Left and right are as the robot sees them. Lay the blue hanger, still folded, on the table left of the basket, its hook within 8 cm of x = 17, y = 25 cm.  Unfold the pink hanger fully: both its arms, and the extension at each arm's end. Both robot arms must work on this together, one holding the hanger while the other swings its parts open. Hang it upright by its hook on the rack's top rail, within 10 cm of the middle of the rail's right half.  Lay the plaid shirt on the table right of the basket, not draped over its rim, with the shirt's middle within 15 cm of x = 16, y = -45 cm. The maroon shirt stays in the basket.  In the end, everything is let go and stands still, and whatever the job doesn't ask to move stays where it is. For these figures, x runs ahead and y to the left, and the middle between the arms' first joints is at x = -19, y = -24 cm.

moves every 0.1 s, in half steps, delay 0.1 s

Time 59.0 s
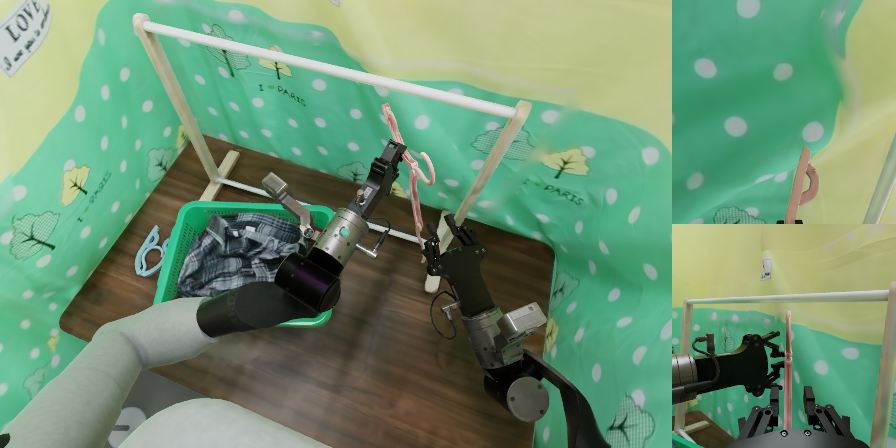C562 R544625320463465586593489535023e612623203 L531622353554487583488401493010e422654279

R488476508509500495500 L499504503499502490491
R490480507507498496500 L499504503499500492491
R494486506503500497500 L499504503498500494491
R494486506503500497500 L500504500498500494491
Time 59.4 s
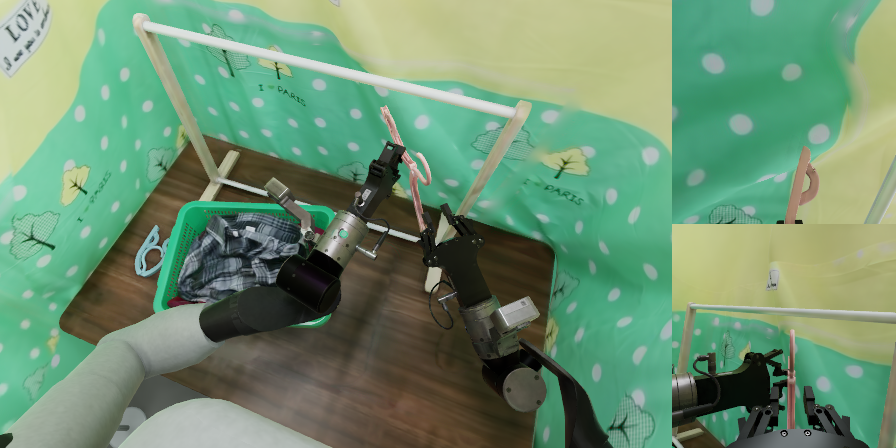C562 R542620322461462584592482534023e612624205 L531623353554484583480402494010e423656276

R491486505506500498500
R491484505506500498500 L500504500499502496491
R496488506504500499500 L501502502500502494491
R497492503 Le505508490
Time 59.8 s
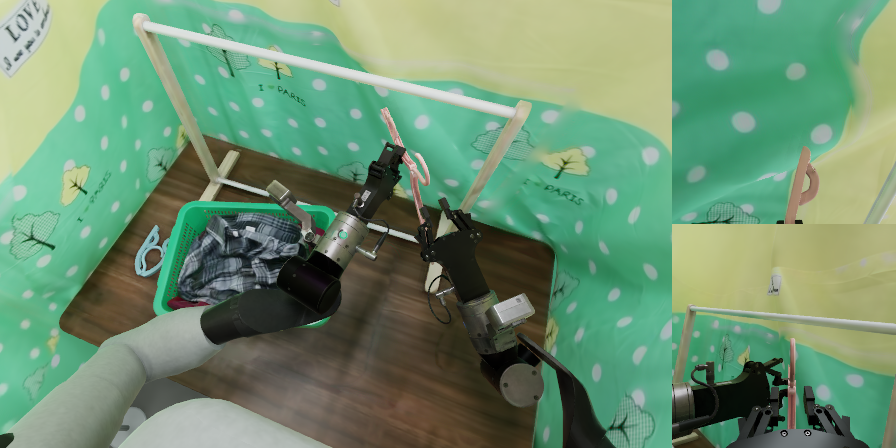C562 R540618323461460583592479534023e611624207 L531624353554483583477403495010e424657275

hold
hold
hold
hold
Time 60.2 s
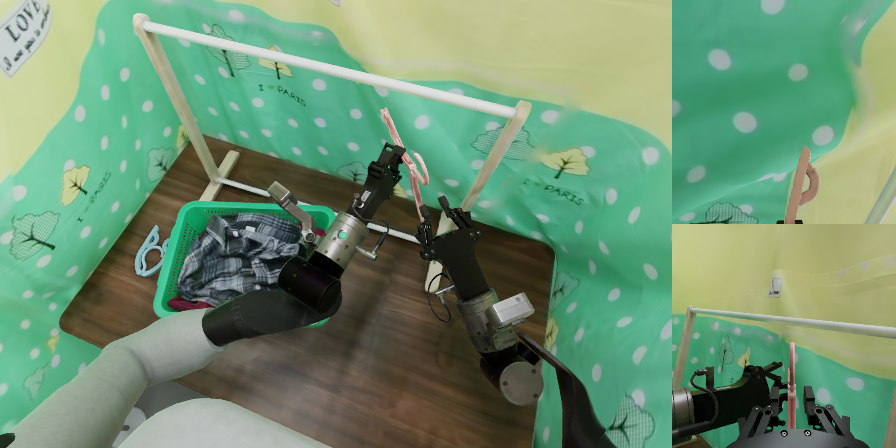C562 R540617323460460583592479534023e611625207 L531624354554482583476403495010e424658274

R494492514
R490488526501500497500
R489486525
R494492514
R495492510
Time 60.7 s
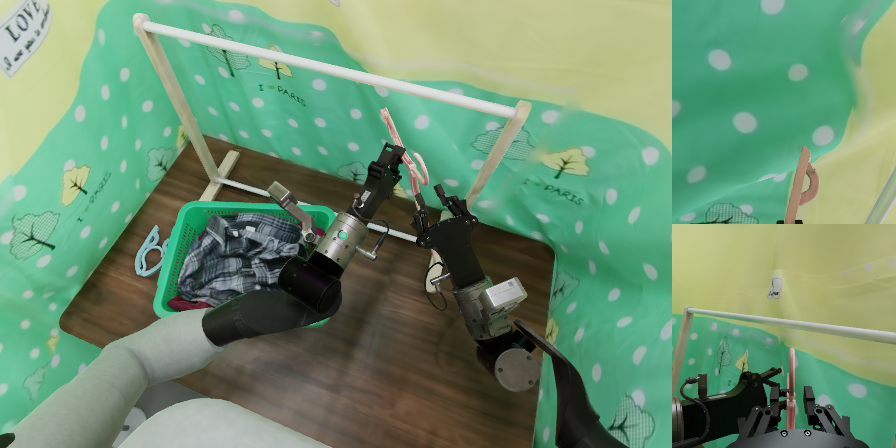C562 R539615327460460582592477533023e610626210 L531624354554482583476403495010e424658274

R494494513499502498500
R494492513
R494492513
R494492513
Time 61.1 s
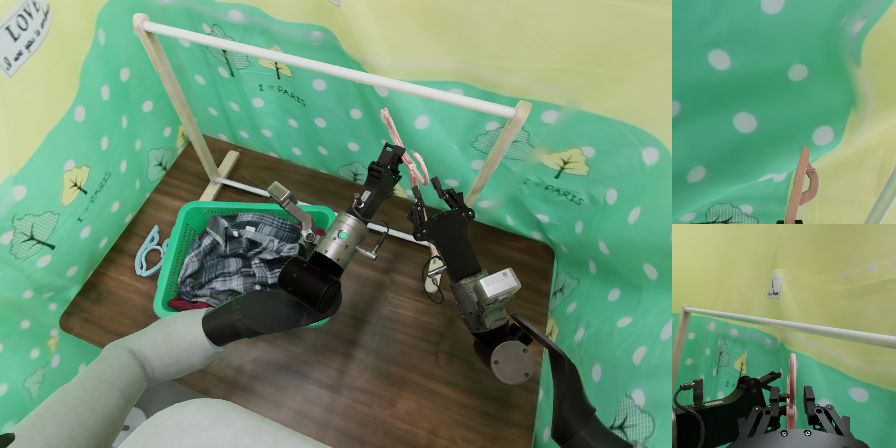C562 R537614330461460583592477532023e610627212 L531624354554482583476403495010e424658274

R494494513
R496496508
R497498503
hold
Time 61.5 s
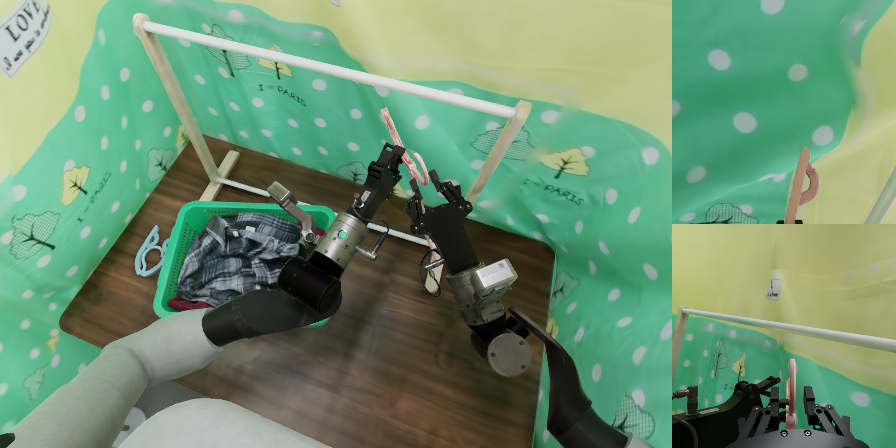C562 R537613331461460583592477532023e609627214 L531624354554482583476403495010e424658274

hold
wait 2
R500500500502500499476
R500500500502500499476
R500500500500500500487
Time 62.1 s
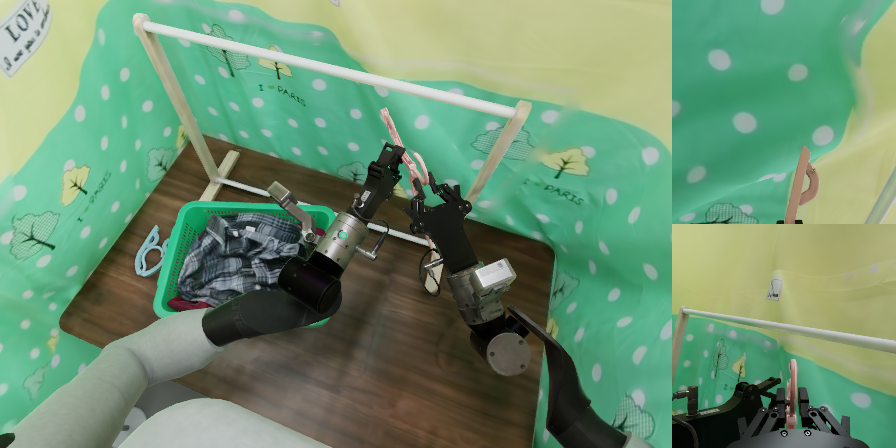C562 R536613332460460583592476532009e609628214 L531624354554482583476403495010e424658274

R500500500500500500495
R500500500500500500495
R500500500500500500495
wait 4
L500500500500500500515
L500500500500500500515
L500500500500500500512
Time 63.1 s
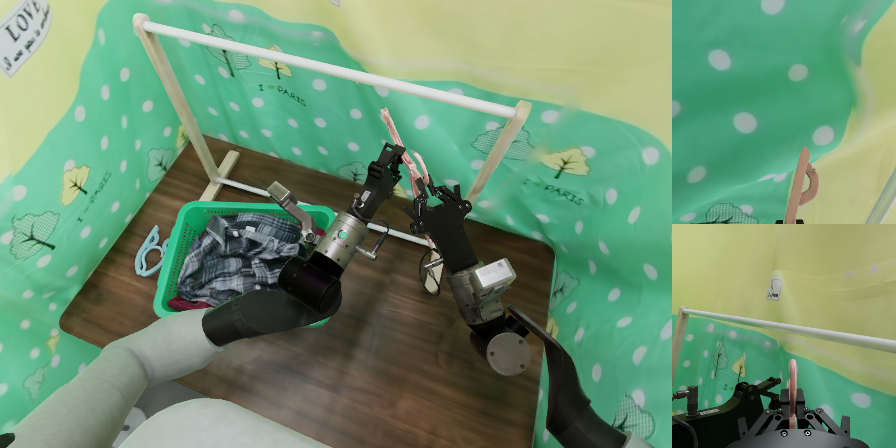C562 R536613332461460583592476532005e609628215 L531624354554482583476403495012e424658274

hold
hold
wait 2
L488504481
L475508462
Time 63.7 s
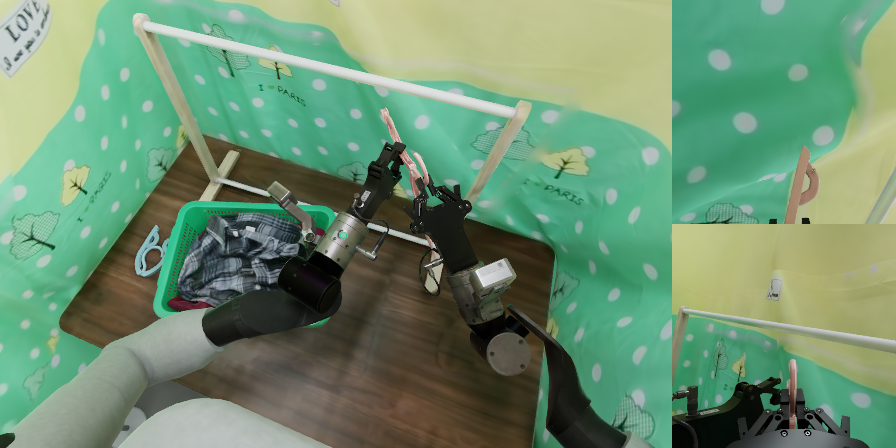C562 R536613332461460583592476532005e609628214 L530624353554482583476403495024e423658273

R501518496504500486495 L480522471496508506500
R503534491510500474495 L490530489491518511500
R507548489511502469495 L488532502492522513500
R507554489510502467495 L485530505494522513500
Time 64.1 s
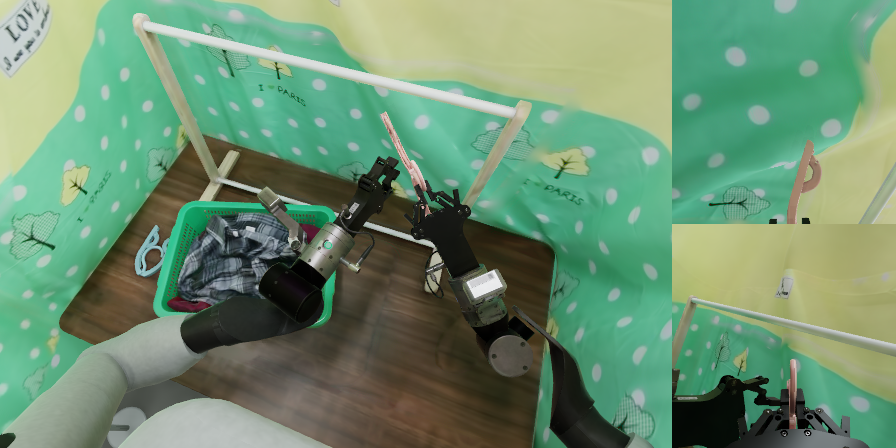C562 R536616330455460580588463531005e609627214 L528628348562488578480402501024e415656271

R507554489510502467495 L485534507496520514500e460486492
R508554491510502467495 L485534507497522516500e465490490
R507554489510502467495 L483540507497522516500
R509552489510502467495 L482538510499520515500
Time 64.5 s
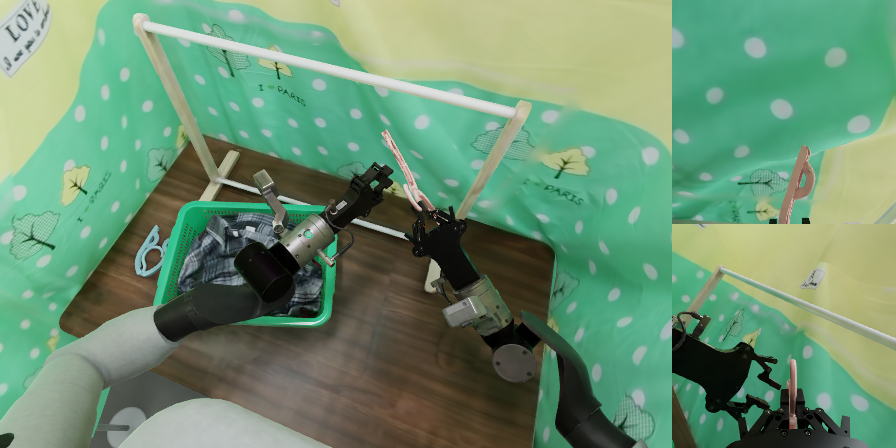C562 R536625328447465577577442526005e610627212 L527634348574496567489401506024e408653271

R509552489511502469495 L484538509499520517500
R507552489511502469495 L484532509502520518500e487492498
R504534494505502482495 L488516508503510510500e503508489
R507528496503502484495 L490516507502508506500
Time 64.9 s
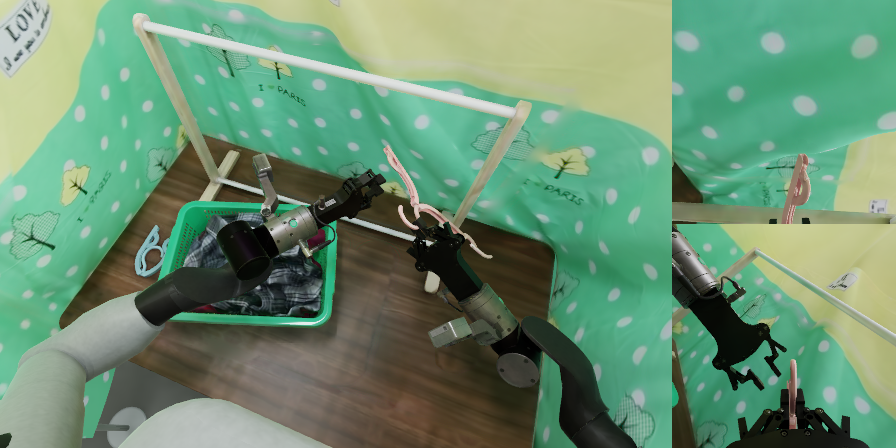C562 R537635325440471574561423519005e610626211 L524641349584506554503400507024e402649272

R504532492508500479495 L494522500501514510500
R506534494507502481495 L488520508502510512500
R505520496503502491495 L494510506502506508500e508510493
R504518494501500491495 L495510504502506506500e513516487
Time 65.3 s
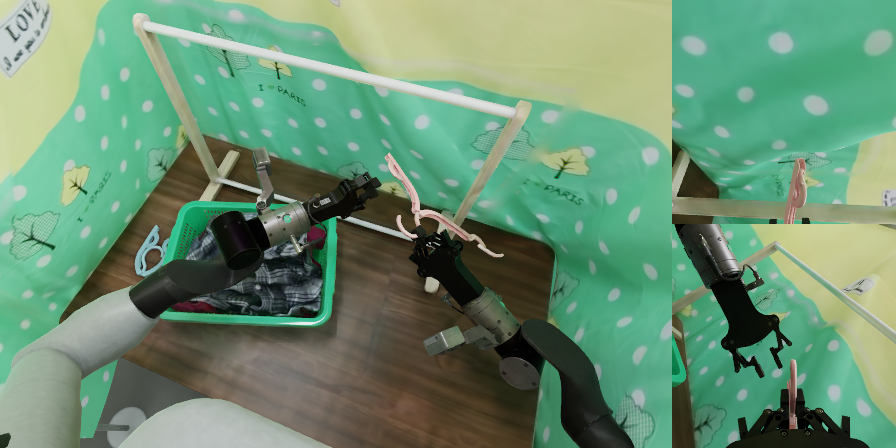C562 R537641324437476574550415515005e610626210 L522645350587511548510401504024e401648272

R504520494503500489495 L494512502501506504500
R505518496503502489495e498508492 L492512502502504506500
R503516497503502491495e498508492 L492510502502504506500
R503516497503500491495 L494510502502506506500e505506496
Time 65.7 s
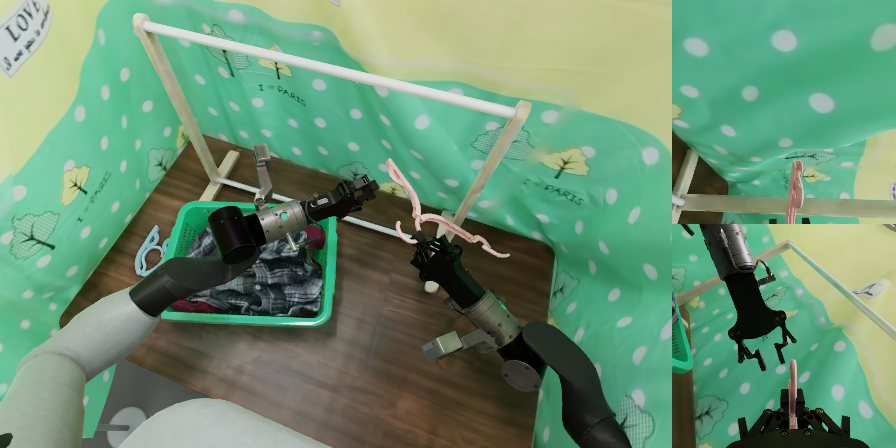C562 R538644323435479573543411512005e610626209 L521647350589513544514401503024e402650271

R503516497503500491495 L493510504502506506500e509508495
R501514497502500493495 L495508504501502504500
R502508499 L496506501
R502504499 L499504498
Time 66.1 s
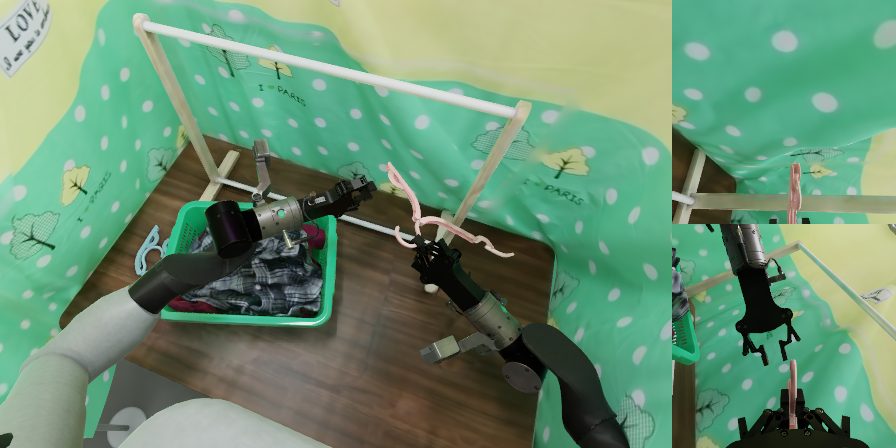C562 R538647323434481573538408511005e610627209 L520648350590516542517401501024e402650271

hold
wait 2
L517496507492500515500
L531490513488498527500
L530472509496500514500
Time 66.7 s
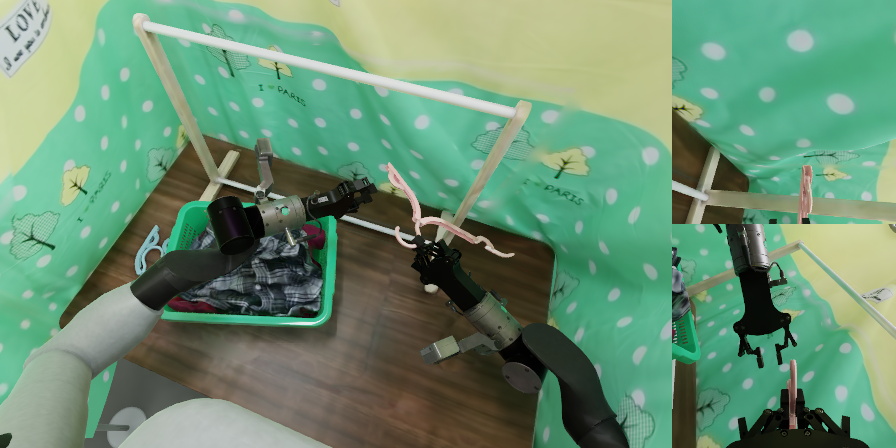C562 R538647323434481573538408511005e610627209 L522651351587526542526404506024e404650273

L527478506495500512500e545508521
L526492509492498515500e555512522
L529480512495500510500
L518488509496500508500
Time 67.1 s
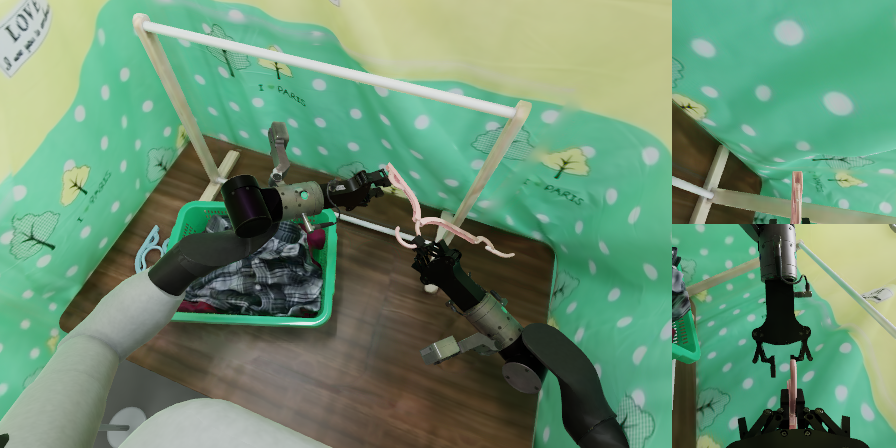C562 R538647323434481573538408511005e610627209 L526648352584536541536407510024e412651278

L514494506
L514502504e528514495
L514504506e531518492
L514504504
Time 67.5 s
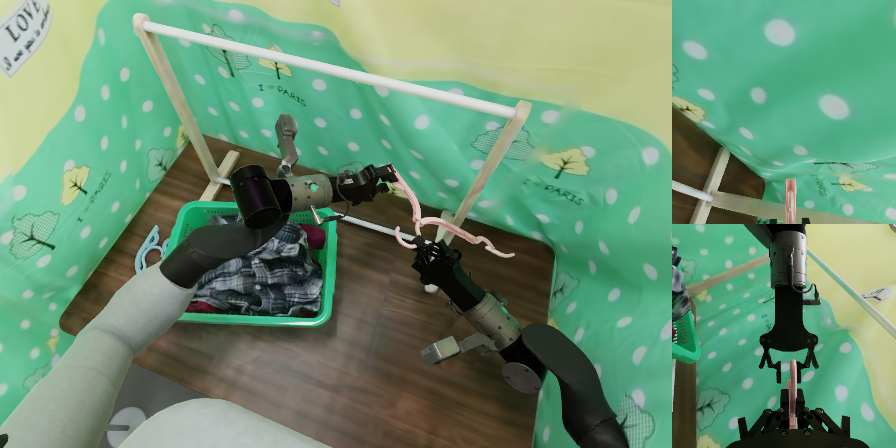C562 R538647323434481573538408511005e610627209 L529647354582540540539409511024e418651281

L512506505
L512504505
L509500503
L504498501e511506496
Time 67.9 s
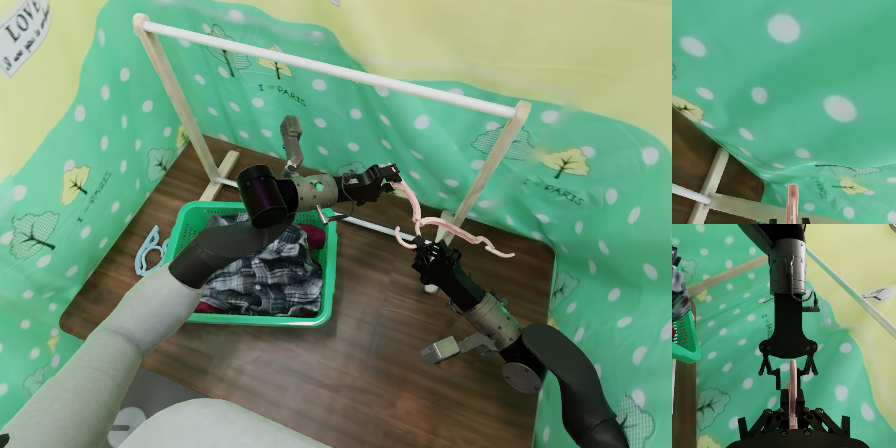C562 R538647323434481573538408511005e610627209 L532649355582540540539409512024e421652280

Le509506495
hold
hold
hold
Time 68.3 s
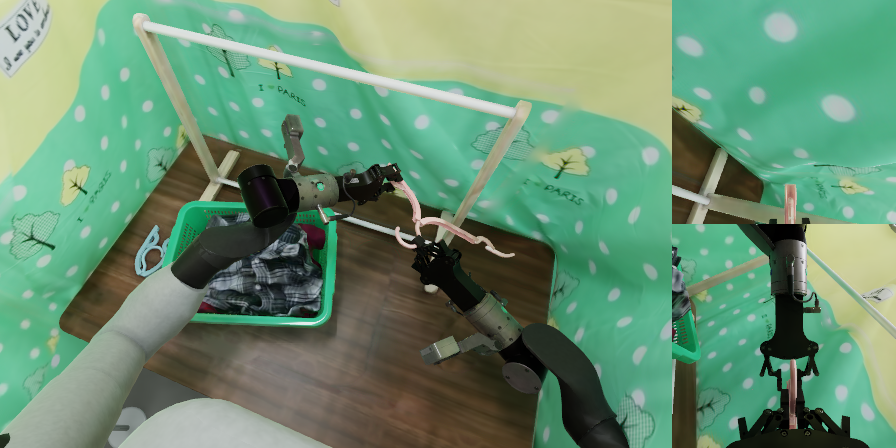C562 R538647323434481573538408511005e610627209 L532648355582540540539409511024e422653280

L500500500500500500495
L500500500500500500495
L500500500500500500494
L500500500500500500494
L500500500500500500494
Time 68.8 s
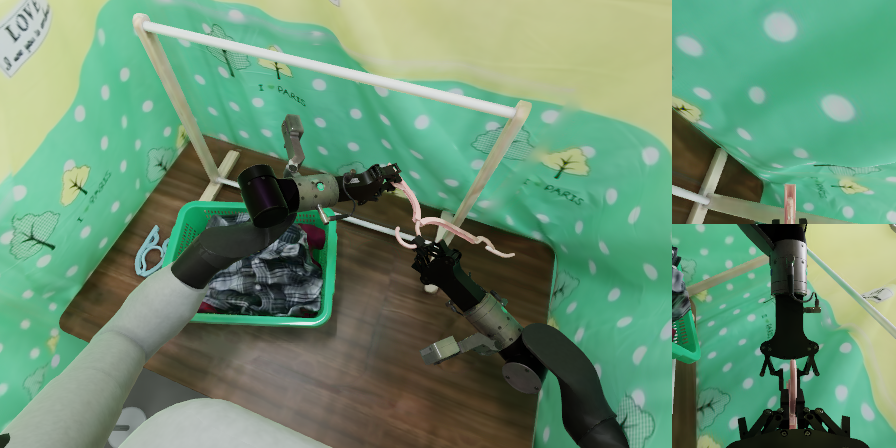C562 R538647323434481573538408511005e610627209 L532648355582540540539408511017e422653280

L500500500500500500494
L500500500500500500495
L500500500500500500495
L500500500500500500495
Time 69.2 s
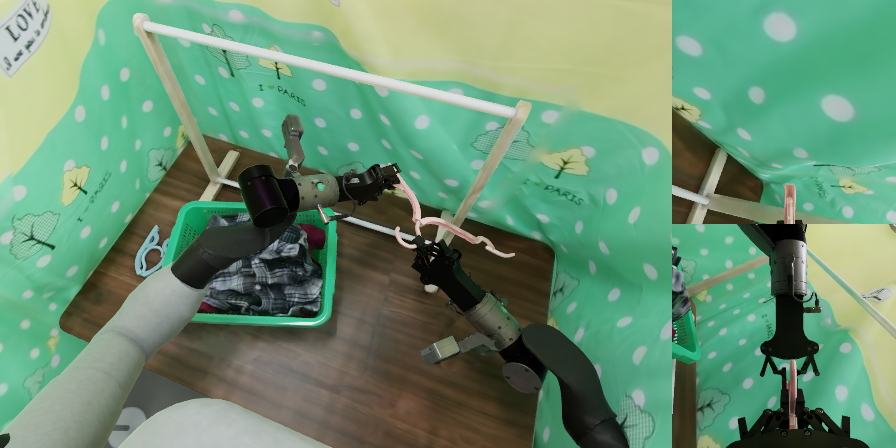C562 R538647323434481573538408511005e610627209 L532648355582540540539408511008e422653280

L500500500500500500495
hold
hold
hold
L500500500500500500507
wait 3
L487494500497510499500
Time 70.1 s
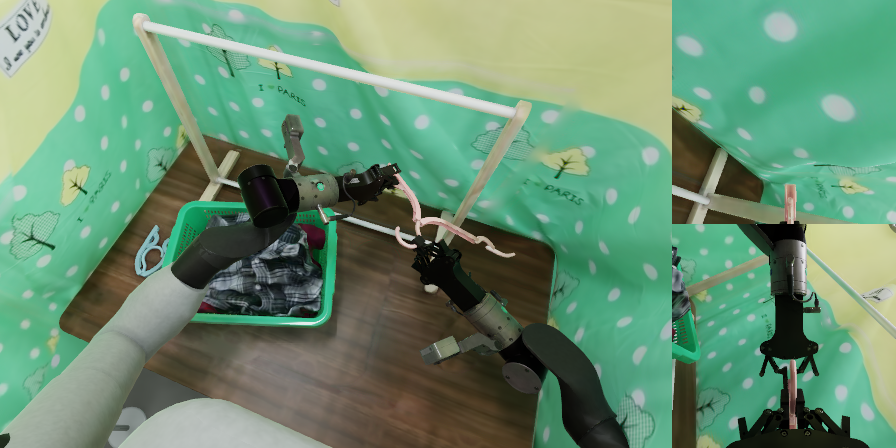C562 R538647323434481573538408511005e610627209 L532648355582540540539409511004e422653280

L475488500493518498500
L471486509493518498500
L474488517493516498500e516496510
L476490522496510499500e527502506
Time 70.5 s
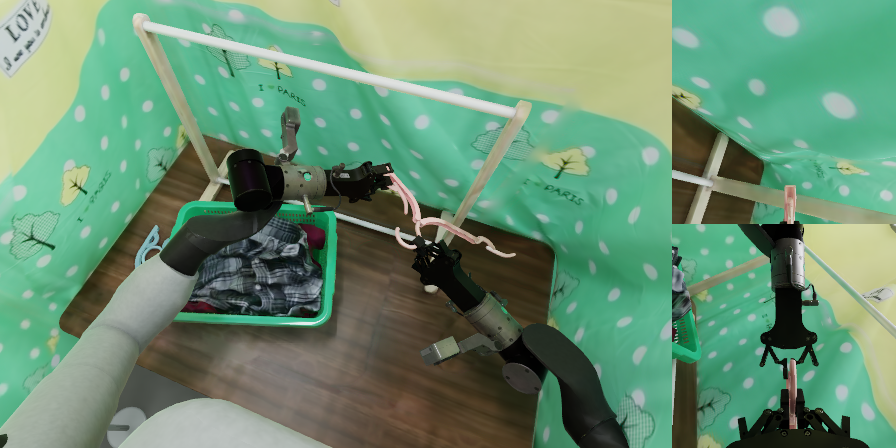C562 R538647323434481573538408511005e610627209 L529647354588540526539409511004e420651282

L484490522
L483492524497500499500
L485494524497504499500
L483494526497504499500e530500509
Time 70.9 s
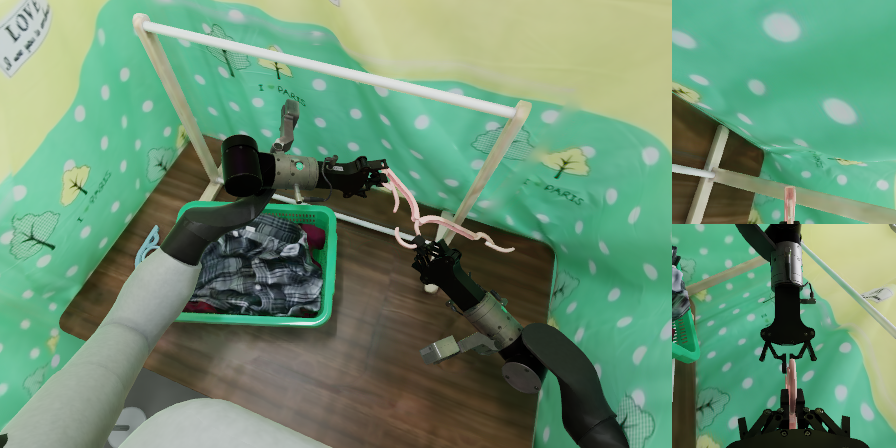C562 R538647323434481573538408511005e610627209 L527647355590540519539408511004e424651283

L483494526498504501500e536502507
L487492525497504499500
L488492521
L490494516
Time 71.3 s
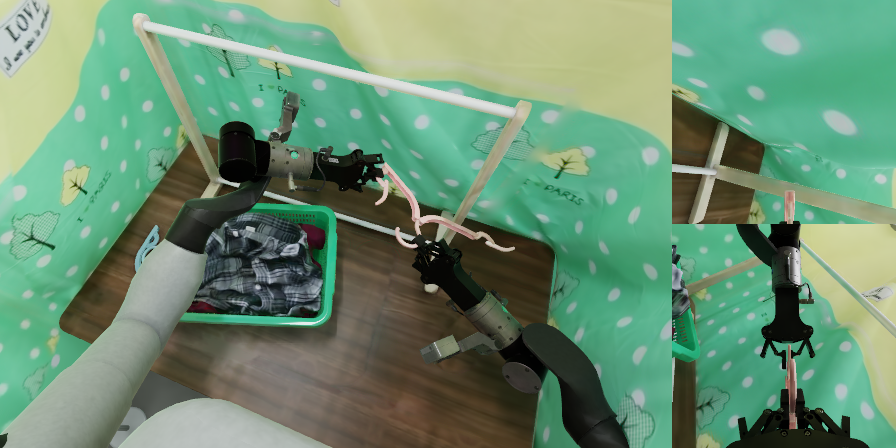C562 R538647323434481573538408511005e610627209 L525646358591540514539408511004e428650285

L493496511e509500501
L493496511e508502499
L495498510
L496500506
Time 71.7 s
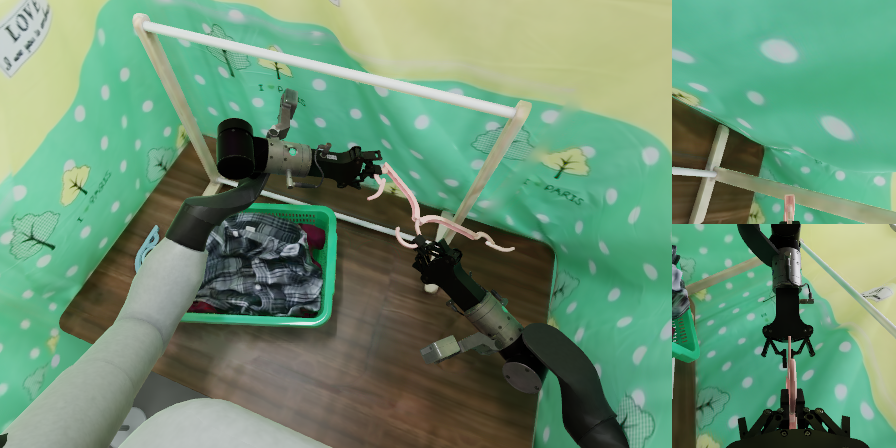C562 R538647323434481573538408511005e610627209 L525646359591540514539408511004e429650285

L497500503
hold
hold
hold
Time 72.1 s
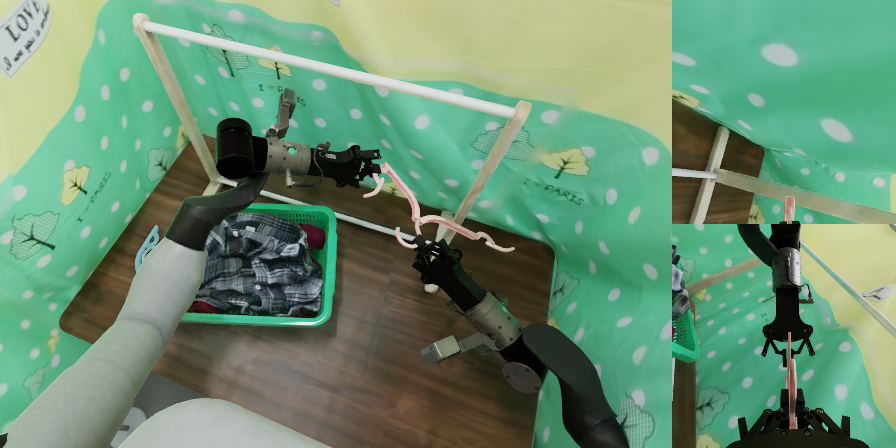C562 R538647323434481573538408511005e610627209 L524646359590540515539408511004e429650285

hold
hold
L502500499498500501520
L502500499498500501520
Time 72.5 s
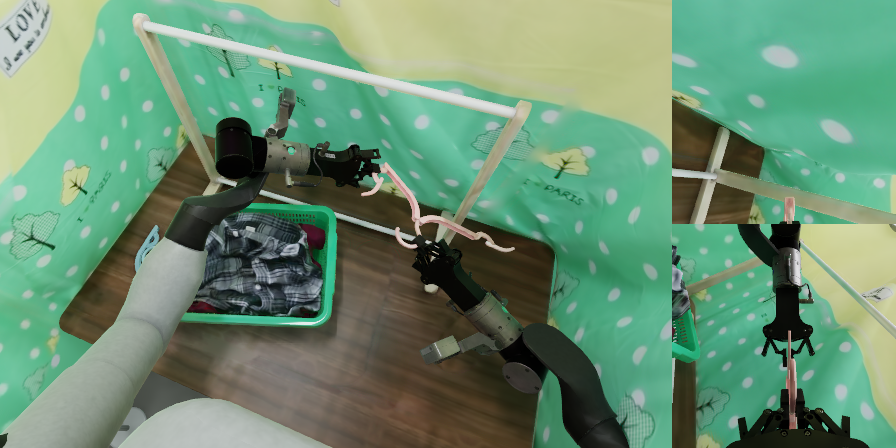C562 R538647323434481573538408511005e610627209 L524646360590540515539409511007e429650285

L503498497499502498514
R503498503 L503498495
R503498503 L503498497
hold
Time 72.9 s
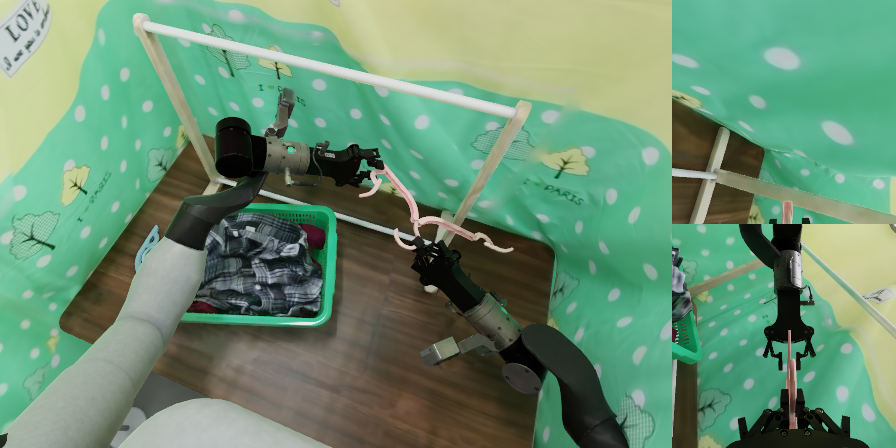C562 R538647322434482573538408511005e610627209 L524646360590540515539408512024e429650285

hold
L484490476504492501500
L467482456508482504500
L462486453508482504500
L487496454511478503500
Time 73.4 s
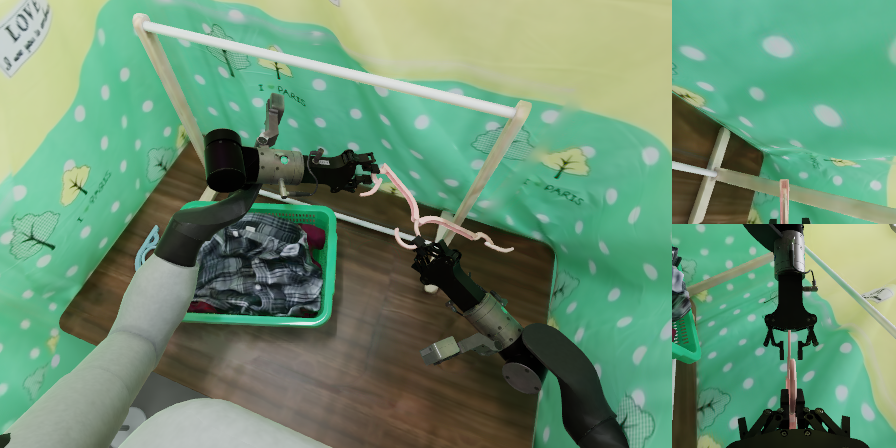C562 R538647323434481573538408511005e610627209 L520642354589540523538408512024e426654279

L506504454514470504500
L531506446513470502500
L542510449513468502500
L560512458511472503500
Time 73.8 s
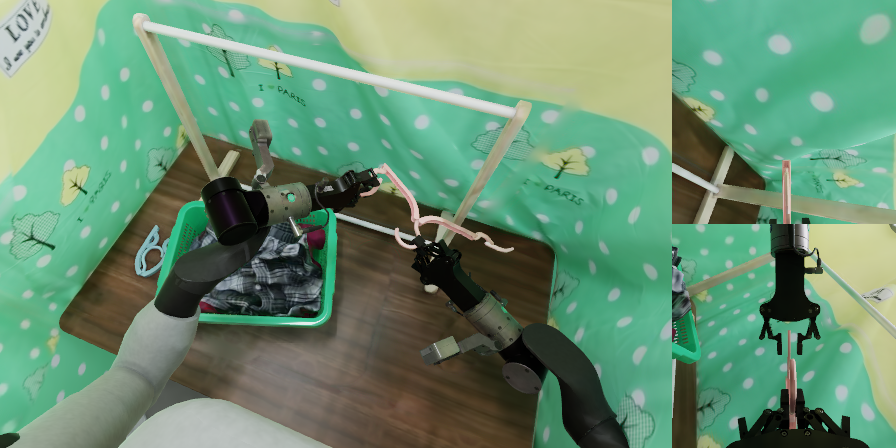C562 R538647323434481573538408511005e610627209 L521643347578539548539409511024e426661267

L574514468509476501500
L558508477506486500500
L504486486500502500500
L454466506497508499500
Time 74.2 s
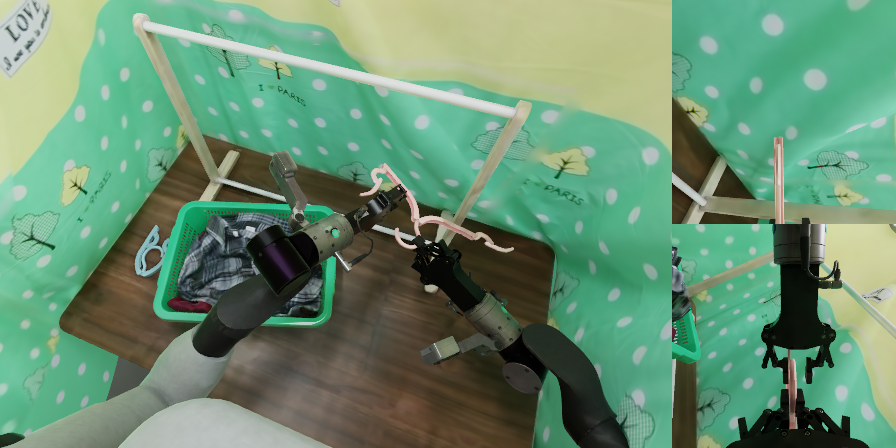C562 R538647323434481573538408511005e610627209 L531644342570537561539408512024e434665261

L434460532499506498500
L436472544498504501500
L441480544498504501500
L451486556500504500500
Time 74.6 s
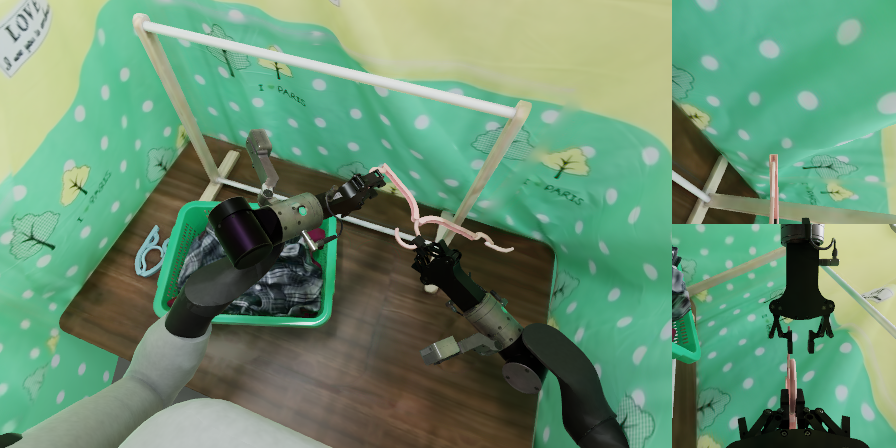C562 R538647323434481573538408511005e610627209 L522639346574538556538408512024e429663264

L461494567498504501500e470474545
L465494568498504501500e473470546
L479500572500506500500
L495506575497506499500
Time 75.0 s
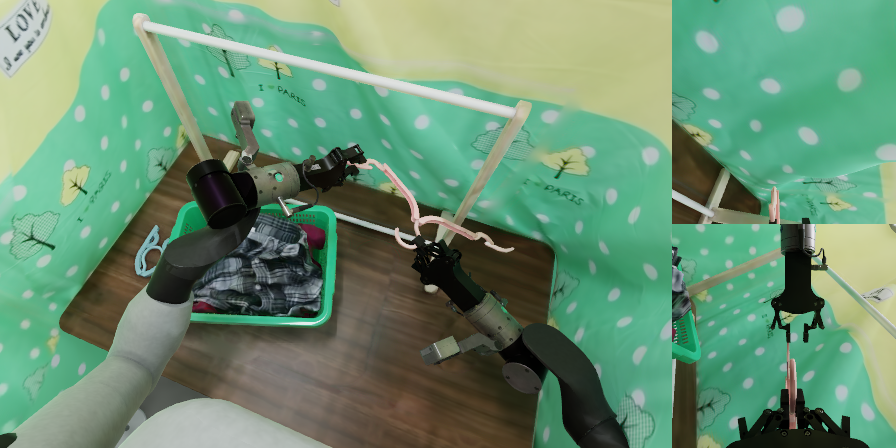C562 R538647323434481573538408511005e610627209 L514637359577539551538408511024e424658273

L498510572496504501500
L511508560498504501500
L521512546499506498500
L522512535
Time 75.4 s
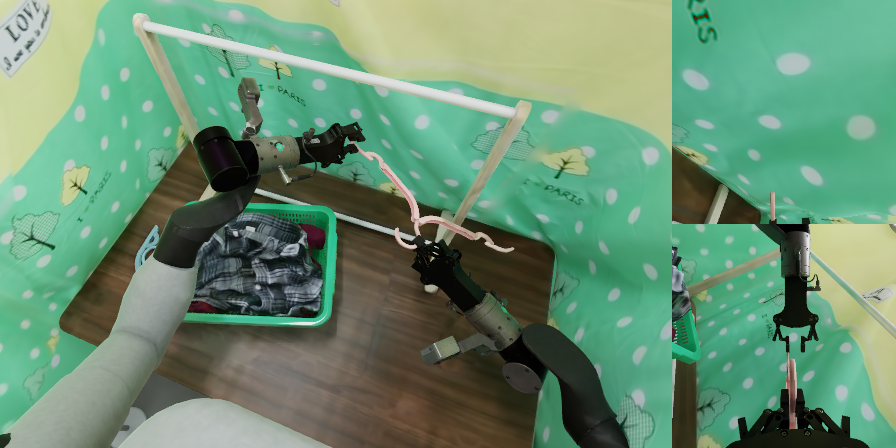C562 R538647323434481573538408511005e610627209 L515639372579539547538408511024e427653281

L515512529498502501500
L515508520e523492514
L513506515498504501500e522494510
L512504511
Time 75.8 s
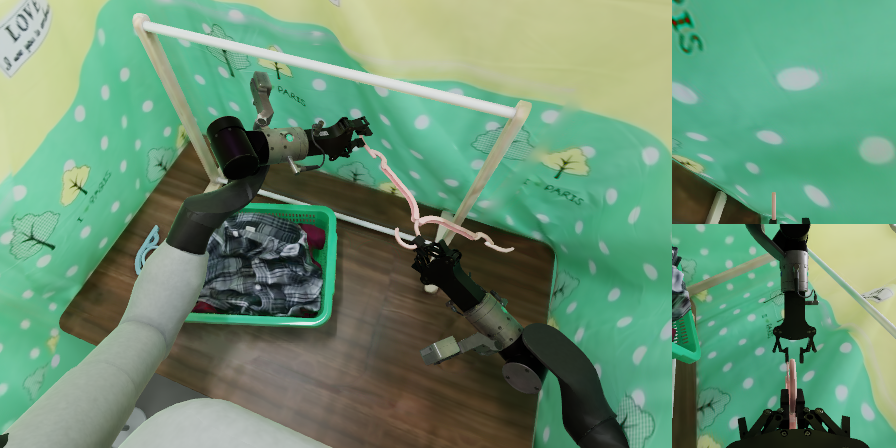C562 R538647323434481573538408511005e610627209 L518641377580540545539409511024e430651285

L510502511
L511504509
L513504506
L513506506500502500500
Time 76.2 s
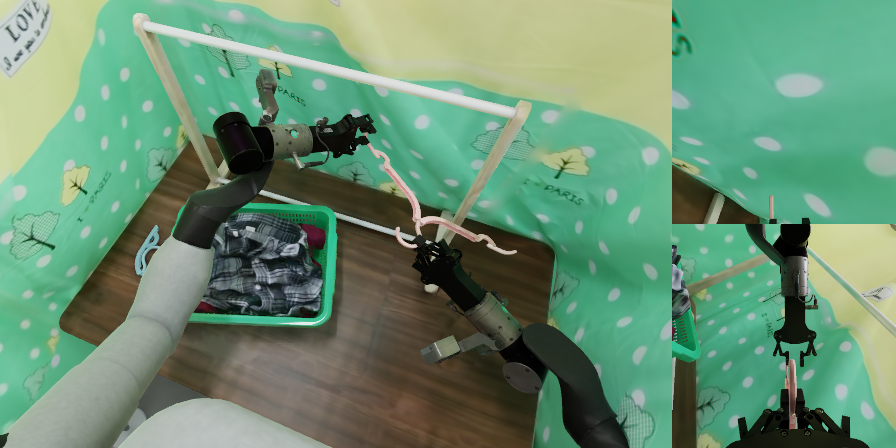C562 R538647323434482573538408511005e610627209 L520642379580540544538408512024e433650286

L510504505
L505502503
hold
hold
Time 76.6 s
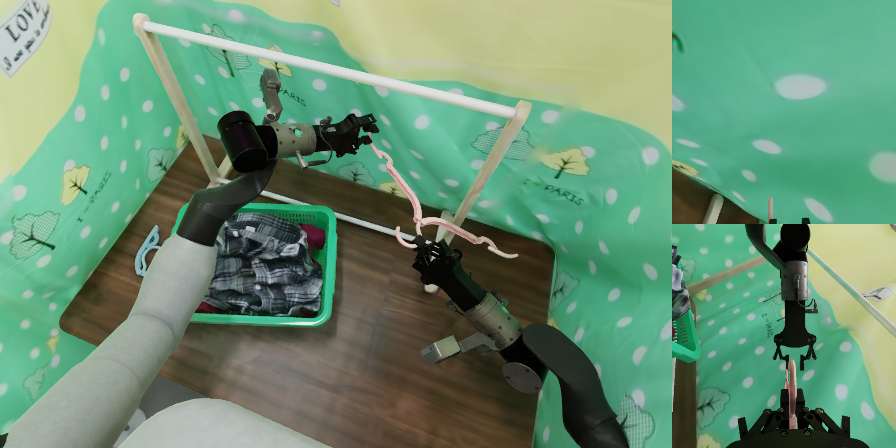C562 R538647323434481573538408511005e610627209 L522643379581539544538408512024e434649287

hold
L477488488500502500521
L454476475500502500521
L452478480501498502513
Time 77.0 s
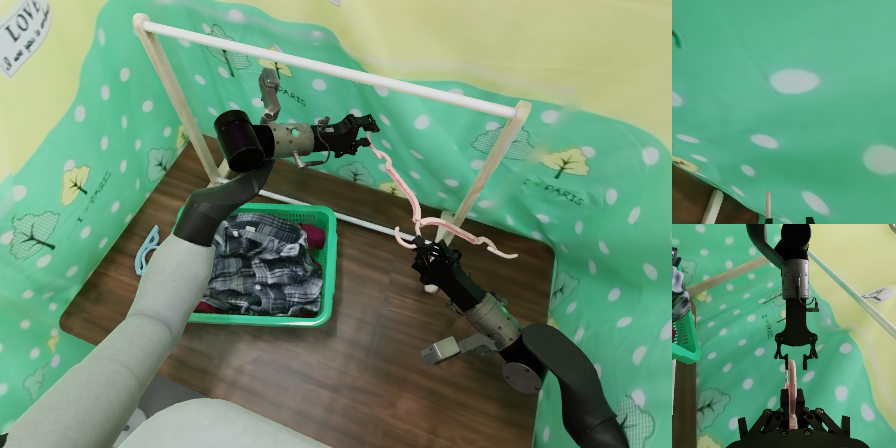C562 R538647323434481573538408511005e610626209 L519641377582539542538408511037e432650286

R498486501494506508495 L452500474503502501500
R496472499488510514495 L444514463505506503500
R490466495487508517495 L435524462504504505500e463526457
R490464495487508517495 L438524459506510506500e464520461
